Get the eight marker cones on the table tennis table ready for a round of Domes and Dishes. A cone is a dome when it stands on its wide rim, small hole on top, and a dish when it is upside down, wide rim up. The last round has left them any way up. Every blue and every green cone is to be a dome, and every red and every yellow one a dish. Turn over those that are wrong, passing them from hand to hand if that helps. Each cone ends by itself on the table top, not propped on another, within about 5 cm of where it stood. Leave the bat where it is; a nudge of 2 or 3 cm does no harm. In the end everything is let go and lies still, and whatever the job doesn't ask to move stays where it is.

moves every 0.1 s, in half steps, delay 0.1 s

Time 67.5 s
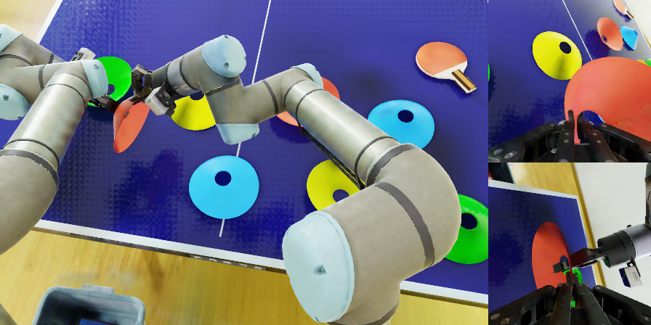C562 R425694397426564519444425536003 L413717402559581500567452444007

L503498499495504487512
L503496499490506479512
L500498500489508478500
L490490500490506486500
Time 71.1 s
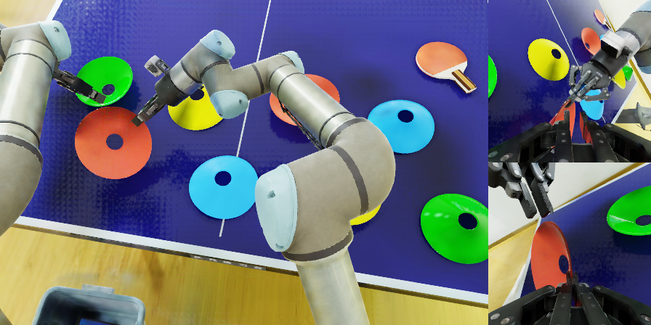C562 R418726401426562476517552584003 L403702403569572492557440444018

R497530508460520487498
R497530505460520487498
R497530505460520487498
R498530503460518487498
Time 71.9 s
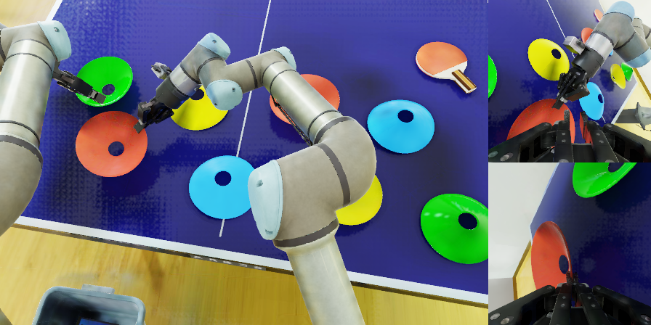C562 R416736403429560464542578546003 L403702403569572492557440444018

R499532504476512489498
R499530502489506495498
R499530502494502498498
R502524501
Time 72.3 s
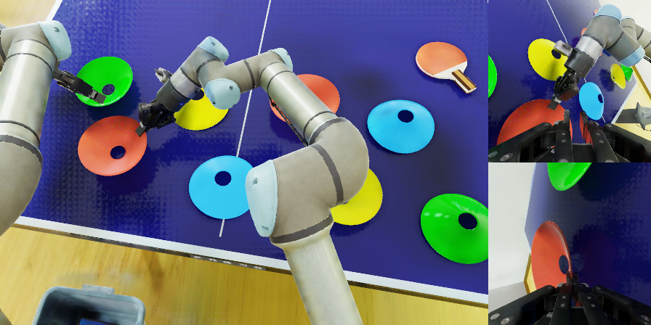C562 R416742403430559459551581529003 L403702403569572492557440444018

R502522501
R502512501500500500528
R502512501500500500528
R503508502500500500526
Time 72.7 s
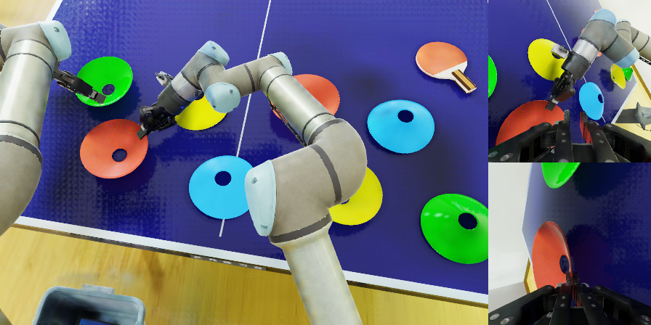C562 R416745403430558459551581529010 L403702403569572492557440444018

R505510503500500500514
R512500508
R518492512
R524482514
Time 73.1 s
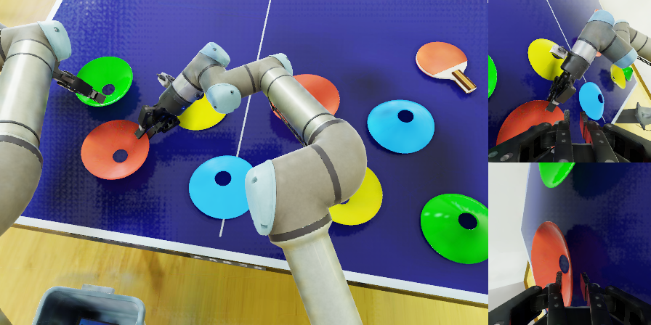C562 R417747404430558459551581528030 L403702403569572492557440444018

R523476516
R515480510
R513482509
R512478508
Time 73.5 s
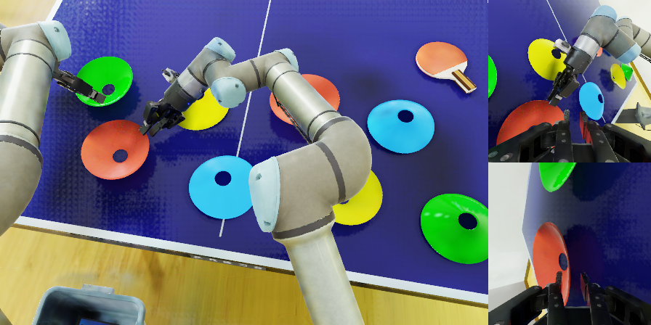C562 R420744405430558459551581528030 L403702403569572492557440444018

R512480508
R509480508
R509480508
R510478510
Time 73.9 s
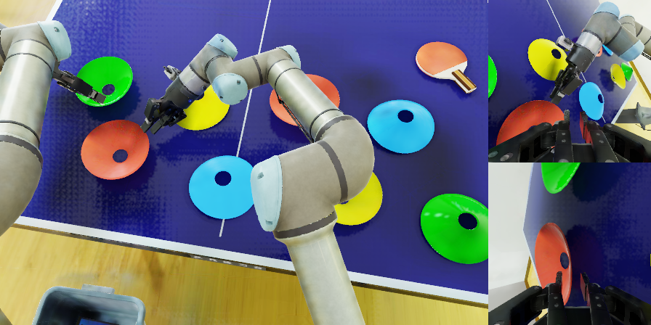C562 R421742406430558459551581528030 L403702403569572492557440444018

R512476508 L500494500
R513474509 L500486500
R515470510 L500480500
R515472513 L500476500
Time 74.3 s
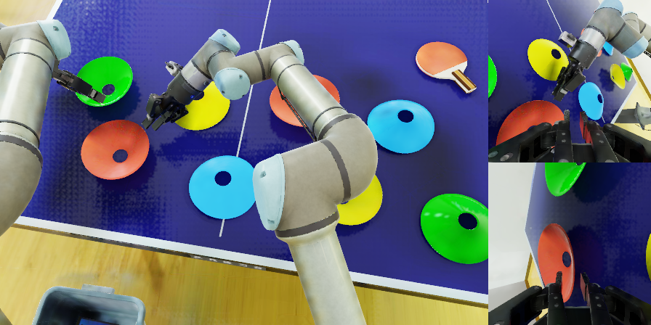C562 R423739407430558459551581528030 L403702403569572492557440444018

R517472511 L500476500
R517472511 L500474500
R512478508 L500482500
R505486506 L500488500
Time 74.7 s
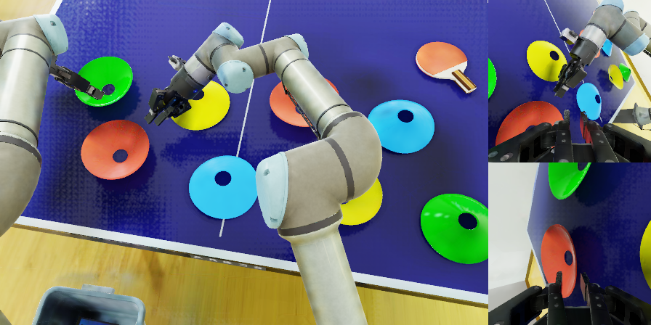C562 R426735409430558459551581528030 L403698403569572492557439445018

R501492503 L500496500
R501494503 L500496500
R502494501
R502494501
R502496501
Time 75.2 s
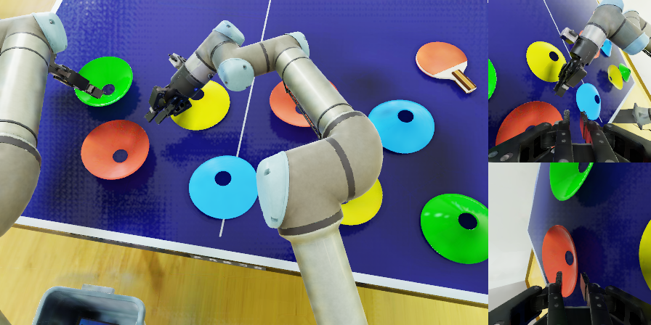C562 R426734409430558459551581528030 L403697403569572492557440444018

hold
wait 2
R534468525506502499500
R620388584515508496500
R730292635528516495500
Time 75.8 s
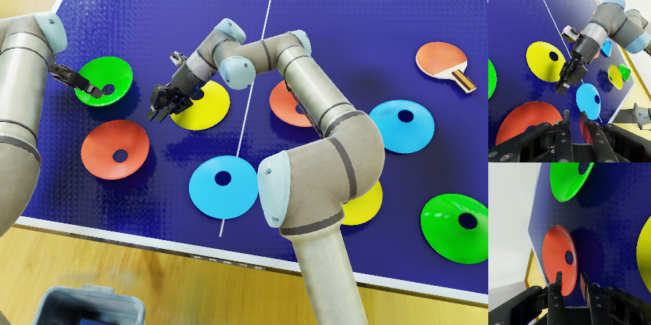C562 R430730412430559461552580529030 L403697403569572492557440444018

R684332603522514496500
R713318582524514492500
R714324556521512490500
R691344546518510491500
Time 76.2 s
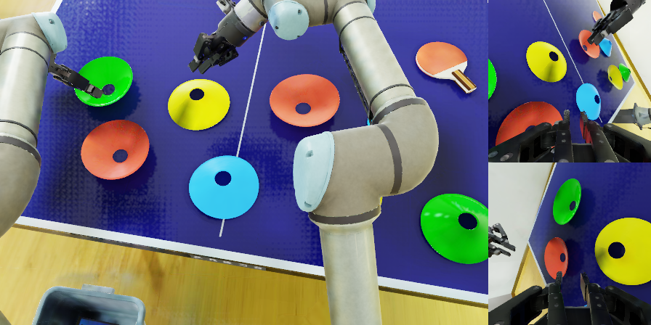C562 R466698430430567476558573536030 L403697403569572492557440444018

R608410516511506495500
R537472503
R529476503
hold
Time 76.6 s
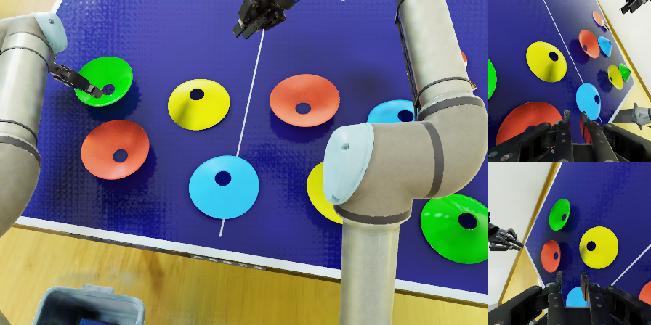C562 R488681434431571484561569539030 L403697403569572492557440444018

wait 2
L502506501501502503500
L510524507502508508500
L523548516505514518500
L536576525510522528500
L545598533514526536500
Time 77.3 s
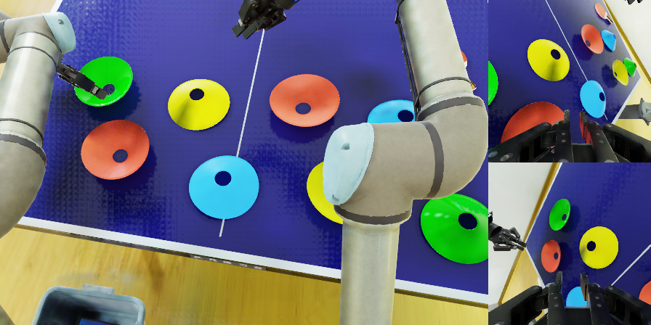C562 R488681434431571484561569539030 L404700404565576491558443441018

L553608543518530544500
L559614555523530547500
L565610564527532552500
L571602573532530553500
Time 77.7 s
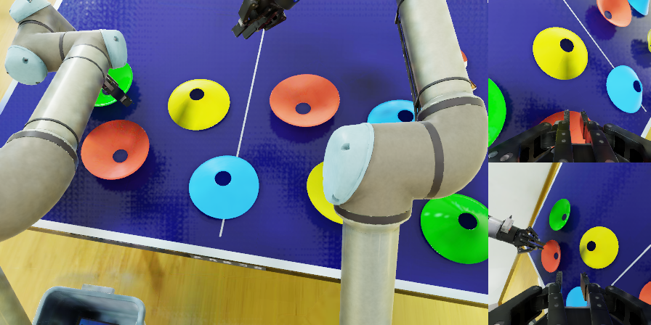C562 R488681434431571484561569539030 L414720414538592492557470424018

L579586576536528554500
L585570577541524550500
L593552573543522546500
L596534565545518540500
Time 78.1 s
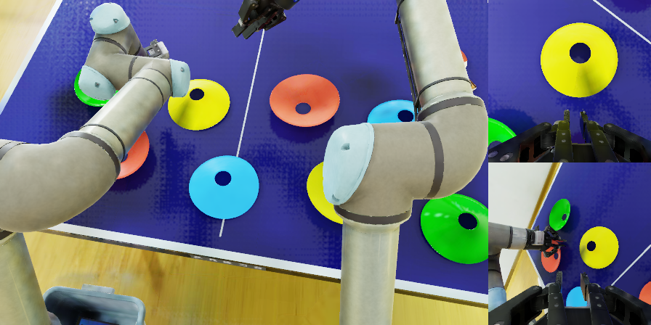C562 R488681434431571484561569539030 L428734428506599512547508412018

L597518554546516536500
L588506541542512531500
L581498531536508525500
L569494520531504519500
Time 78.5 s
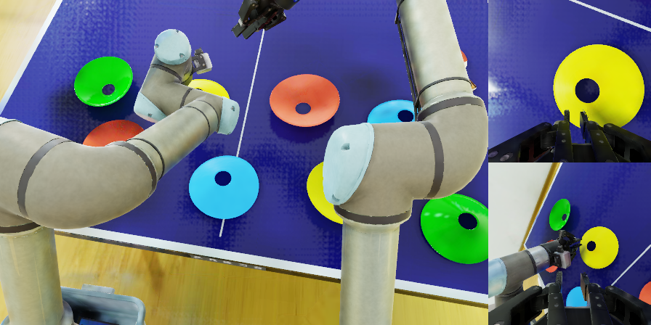C562 R488681434431571484561569539030 L445736437487591539533541415018

L551494511524504511500
L532498503514502507500
L514502500505502503500
L506506499
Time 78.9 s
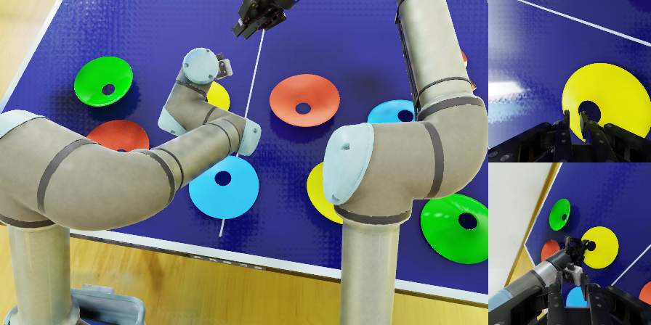C562 R488681434431571484561569539030 L453734440482583552528555422018

L501506498
L499506497
L499506497
L499506497
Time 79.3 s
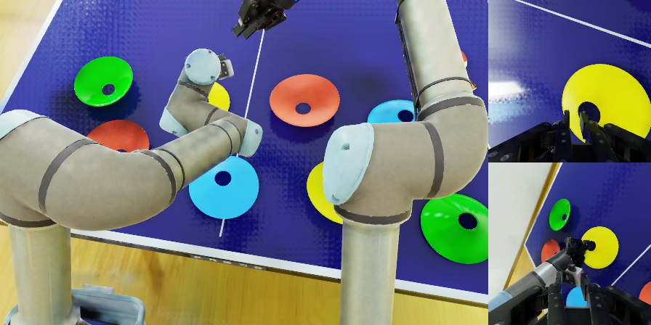C562 R488681434431571484561569539030 L453734440481583552528555422018

hold
hold
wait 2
L498508503500500500507
L497514505500500500507
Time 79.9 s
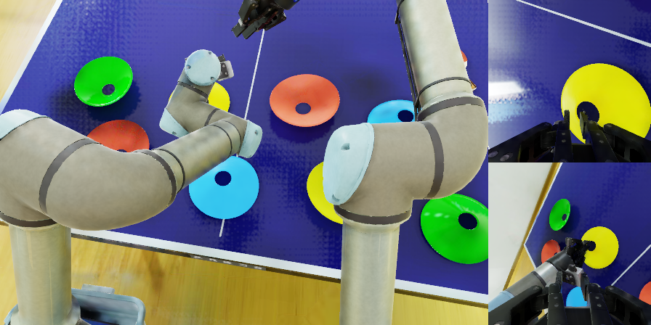C562 R488681434431571484561569539030 L453734439481583552528555421018

L494520508500500500506
L496518509
L496520509
L496518509
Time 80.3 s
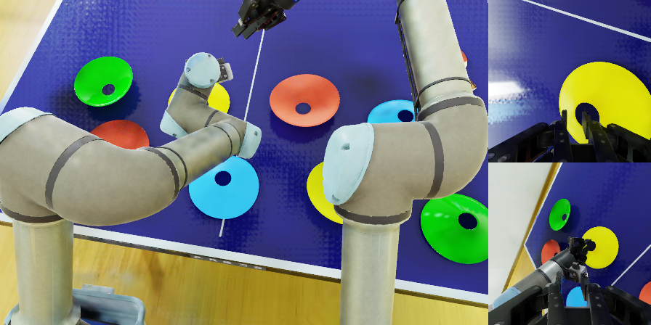C562 R488681434431571484561569539030 L453738440481583552528555421025

L494520513
L493522517
L493522517
L493522517
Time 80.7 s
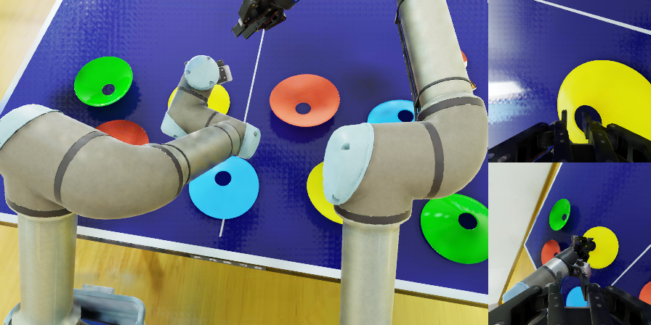C562 R488681434431571484561569539030 L452742442481583552528555421025

L495518514
L497516512
L497508508
L498504506
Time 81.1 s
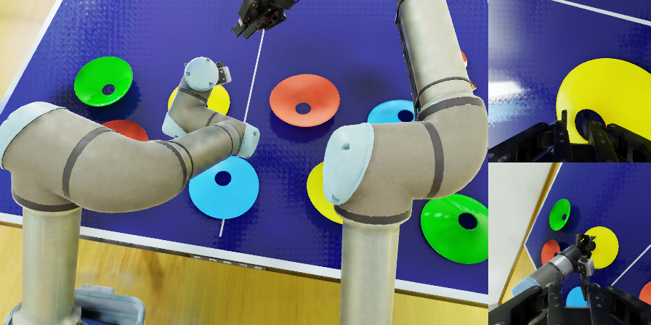C562 R488681434431571484561569539030 L451746445481583552528555421025

L499498504500500500475
L499498504500500500475
L499496502500500500476
L498498499500500500491
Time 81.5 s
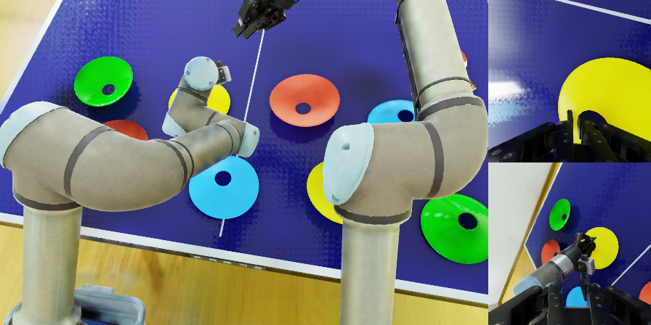C562 R488681434431571484561569539030 L451746445481583552528555421010

L500488500500500500491
L501478498500500500491
L504470498505496493491
L507464497510492490492
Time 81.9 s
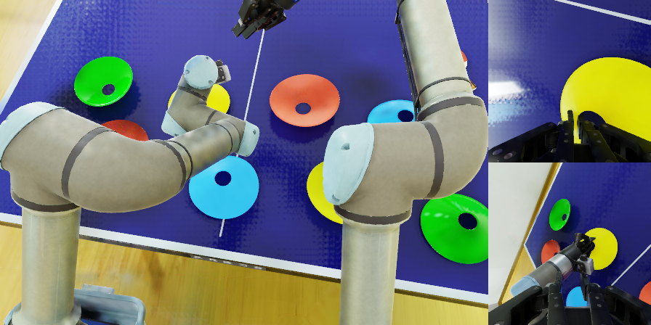C562 R488681434431571484561569539030 L451744445481583552528555421008

L509466497516486480493
L508464496521484476493
L509466497523482470493
L508464496522482471493
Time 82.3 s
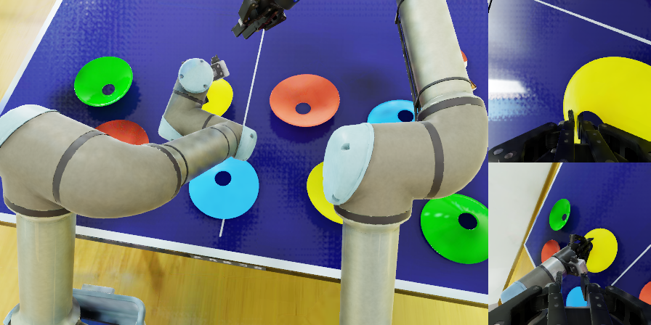C562 R488681434431571484561569539030 L452740444486581557539558428007

L511464495520482470493
L510464492520484470493
L512466493520484467493
L512466493518484466493
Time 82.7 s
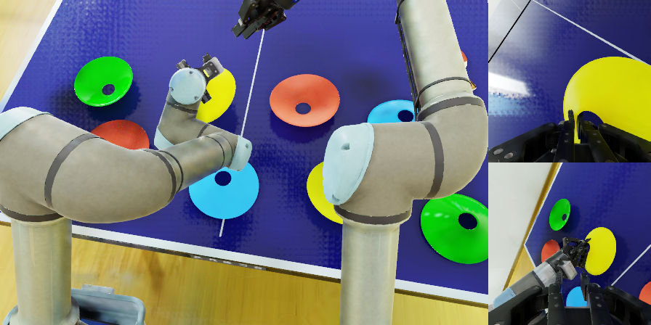C562 R488681434431571484561569539030 L454733443494574567559557442007

L512466493516484465493
L512466493516486465493
L510466492516486465494
L511466491518486464494
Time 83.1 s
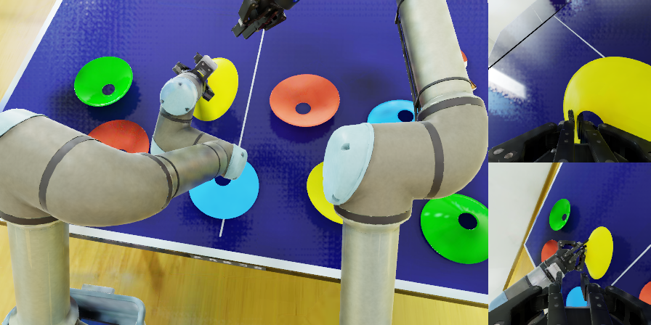C562 R488681434431571484561569539030 L456728442503567574575548454007

L511466491518488464494
L513468492515488464494
L513470492513490463494
L514472490511490462494
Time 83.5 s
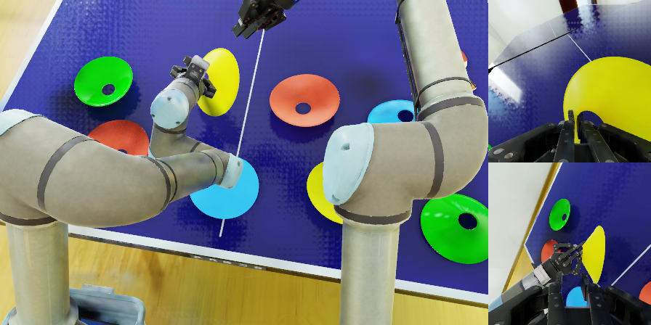C562 R488681434431571484561569539030 L458723440511558581587534464007

L514470490513492463494
L511472491511490462494
L511472491511492462494
L512472489510492461494
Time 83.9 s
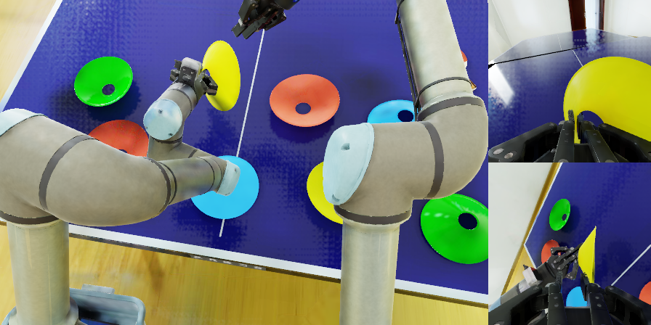C562 R488681434431571484561569539030 L461718438519548586595514471007

L512476489509496462494
L511478491507496461494
L505486496505498475494
L501494498502498489494
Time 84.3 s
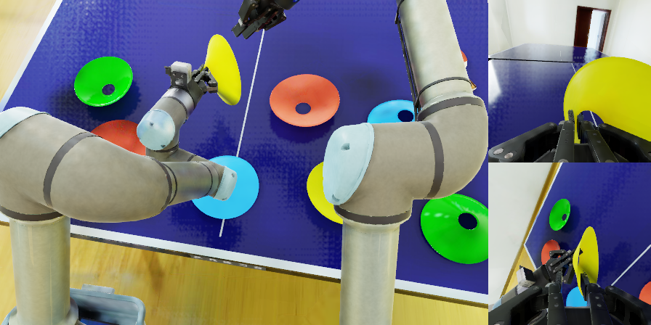C562 R488681434431571484561569539030 L463713436526538589596493474007

hold
hold
hold
hold
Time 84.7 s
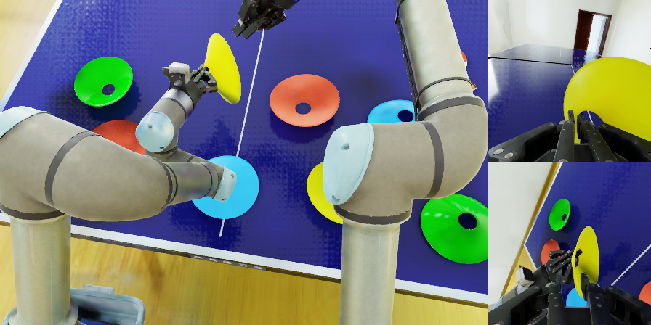C562 R488681434431571484561569539030 L463713436527537589596491475007

R494510498502498501510
R491520496503494502510
R486530493505492503510
R486528493507492505500
R486532493507492505500
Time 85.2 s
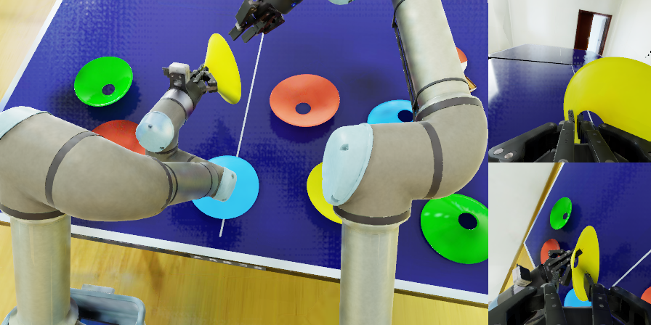C562 R486684434431570483559569542040 L463713436527537589596491475007

R487520494507494505500
R485518494503496502500
R480516494
R477516494
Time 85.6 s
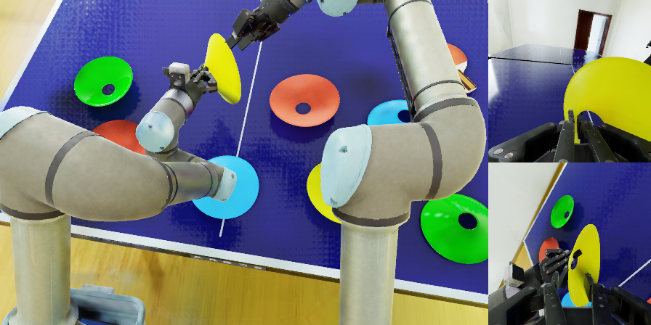C562 R483689433430569483556569546041 L463713436527537589596491475007

R477522494
R480520494500500500460
R480520494500500500460
R486516495500500500461
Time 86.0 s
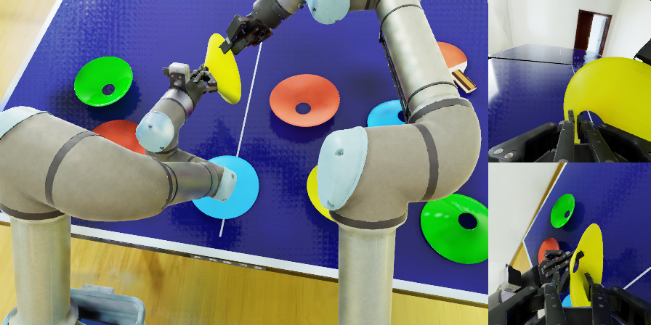C562 R480692432430569483556569546031 L463713436527537589596491475007

R489510498500500500477
R494504498500500500492
R497504498
R497504498 L503498499501506496514
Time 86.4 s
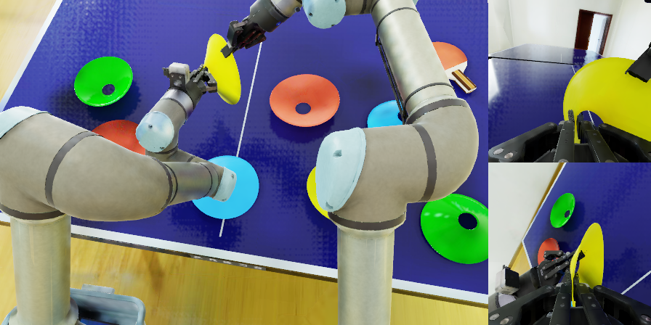C562 R478694431430569483556568546004 L463713436526537589596491475007

L504496501500512493512
L504494498501520491511
L501498498500524490500
L495496489500516493500
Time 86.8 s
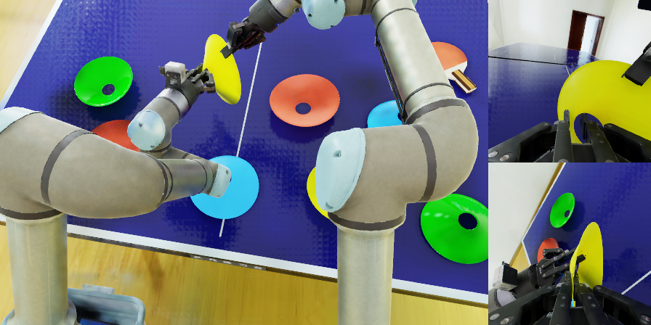C562 R478694431430569483556568546004 L463713436535536587594487467018

L492492483501508496500
L489490473
L488488472
L487486477
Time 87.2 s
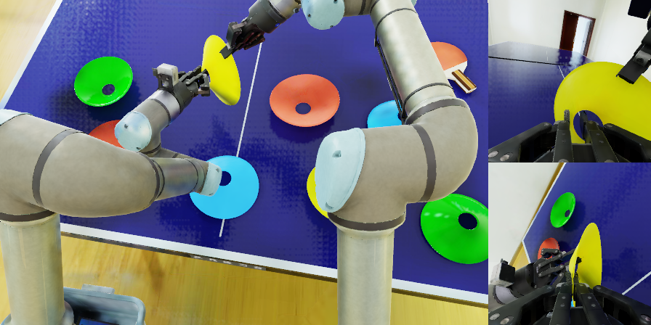C562 R477694431430569483556569546003 L462712433541535585591485462018

L489484480
R500510500514492505497 L490484483
R497520501527484506497 L491486482
R496526499539478507497 L490486483
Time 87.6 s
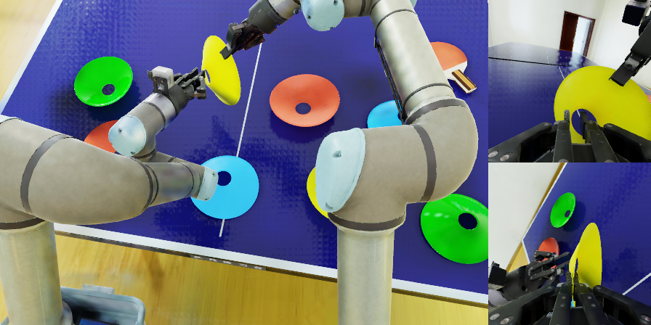C562 R477696431429569484554567551003 L460709429541534585591485462018

R496522499542478507497 L491484482
R492526497542478507497 L488484482
R492524497540476505497 L489484480
R492524497540476505497 L488486482
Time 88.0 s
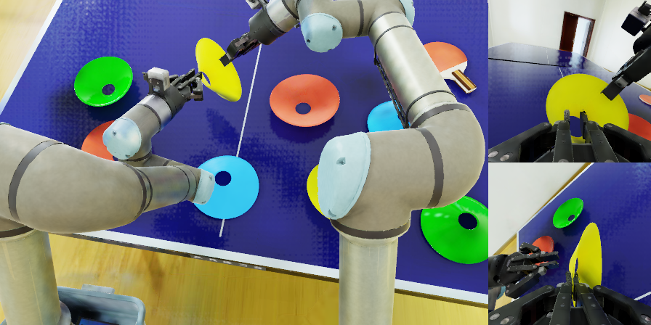C562 R476701431428569491543554573003 L459706426541534585591485462018

R494524498541476504497 L491484482
R494526498541478504497 L493490488
R494524498540478501497 L496494495
R495526497540478501497
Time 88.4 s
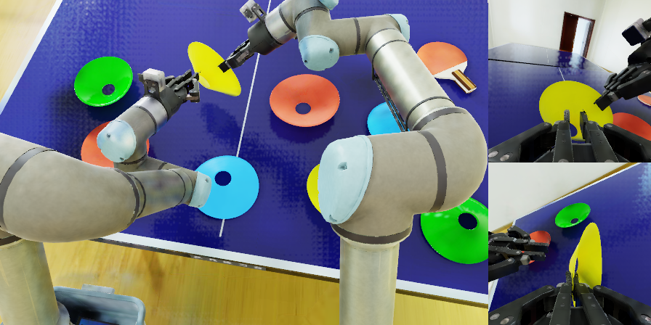C562 R475707430427569498530534589003 L458704423541534585591485462018

R494524498540478501497
R494526498540478501497
R494524498542478499497
R494526498543478498497
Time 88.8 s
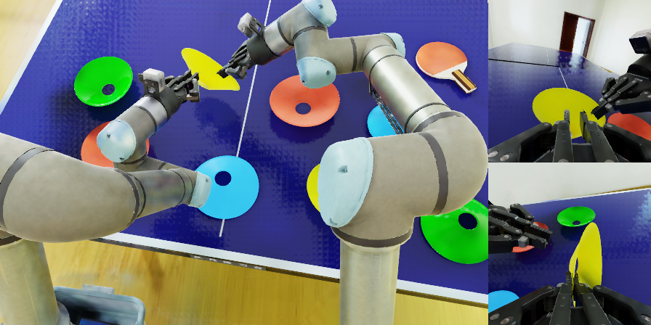C562 R474711430427568504519514597003 L458704423541534585591485462018

R494524498541478497497
R494526498541478497497
R494526498539478495497
R494530498541478494497
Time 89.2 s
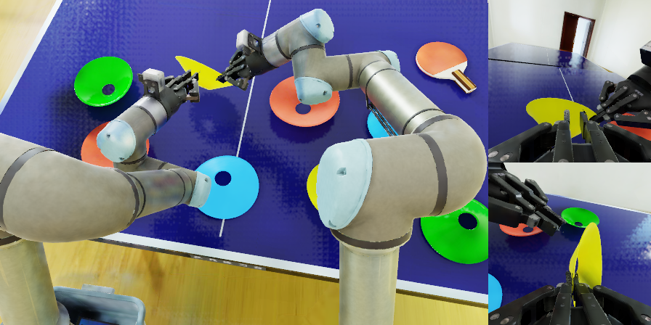C562 R473717430427567513503485599003 L457704423540535585591485462018

R494530498541478494497
R496532499541478494497
R496532499541480494497
R496532499540480491497
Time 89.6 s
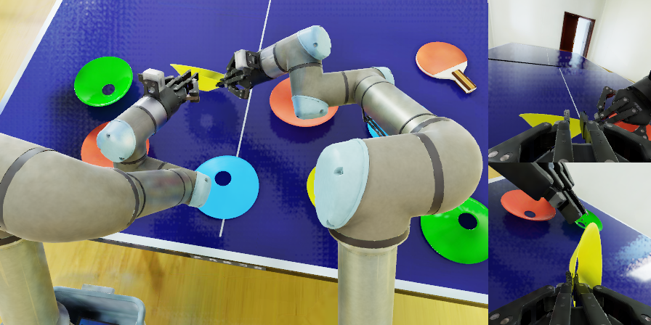C562 R473722429427566519491464593003 L457704423540535585591485462018

R495532497540480491497
R496530499538480490497
R496532499538480490497
R496532499540480488497
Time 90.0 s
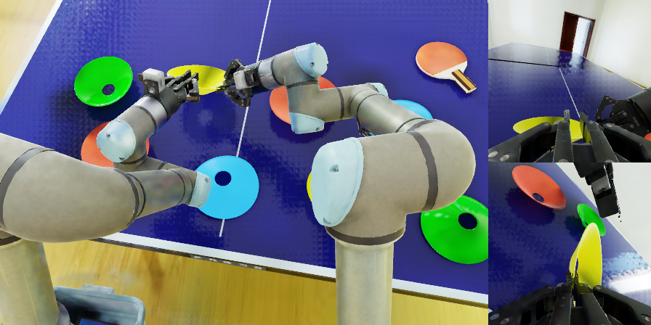C562 R472727429428564526478443579003 L457704423540535585591485462018

R497532498540480488497
R497532498541480487497
R497532501541480487497
R496532499539480485497
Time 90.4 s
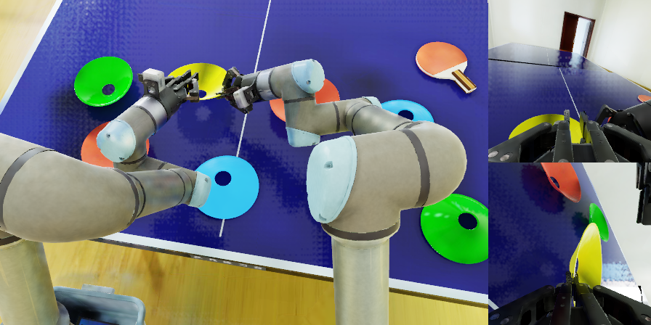C562 R471733429429562533464428559003 L457704423540535585591485462018

R497532501539482485497
R498532499531486487497
R498532499527488489497
R498532499512494493497
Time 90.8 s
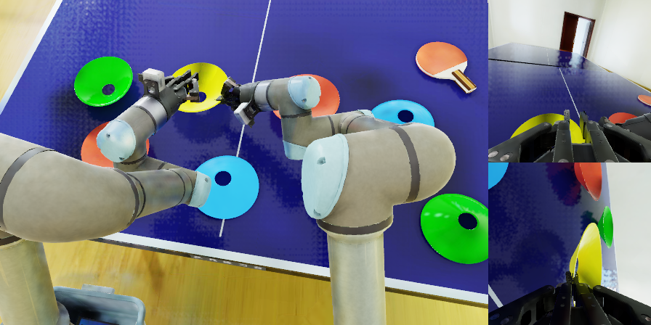C562 R471739429430559540451420534003 L457704423540535585591485462018

R498532499507496497497
R500526500
R499518502
R501512503500500500527
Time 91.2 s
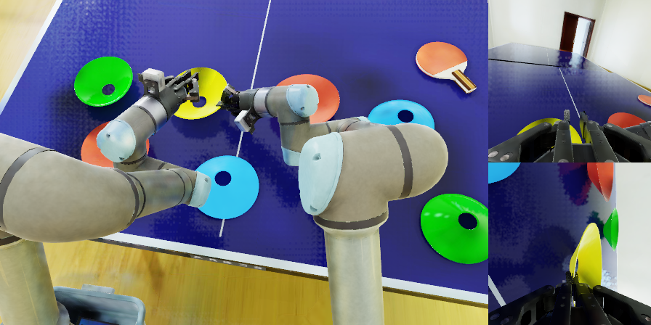C562 R471745429430559540449419530003 L457704423540535585591485462018

R501508503500500500527
R502508501500500500526
R504508501500500500514
R512498496
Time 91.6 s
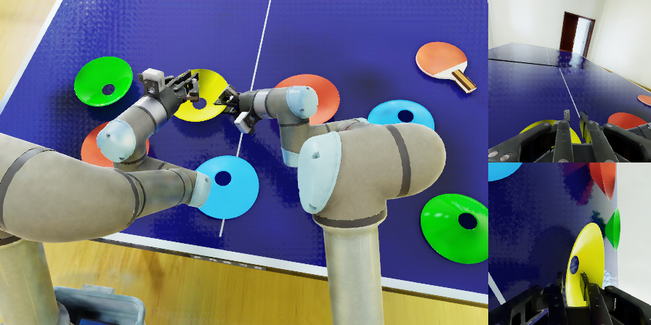C562 R471746429430559540449419530028 L457704423540535585591485462018

R518490491
R522480489
R521478490
R513482495
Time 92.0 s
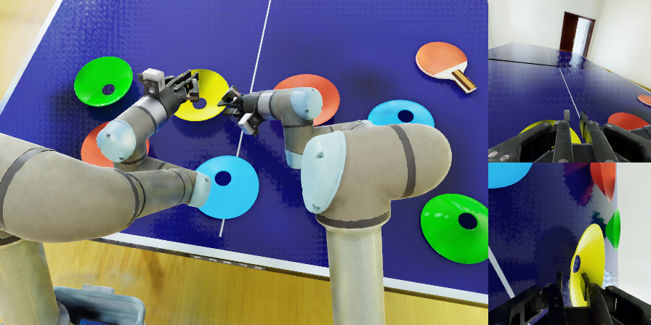C562 R474745427430559540449419530030 L457704423540535585591485462018

R511482495
R511480495
R511482495
R509482497
